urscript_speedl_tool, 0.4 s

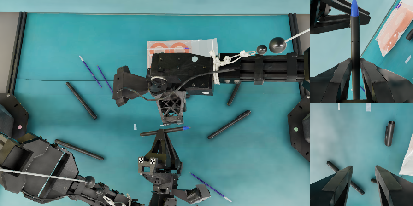R 54 685 221, 21 98 2, -2 -1 100, 26. L 22 697 137, 10 -8 99, 47 88 3, 8. Camera 801, 0 95 30, 100 0 0

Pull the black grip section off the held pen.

speedl(in_tool([0.004, -0.146, -0.036, -0.01, -0.35, -0.04]), a=5) # right
rq_move(148) # right
speedl(in_tool([0.000, 0.000, 0.000, 0.00, 0.00, 0.00]), a=5) # left
rq_move(255) # left
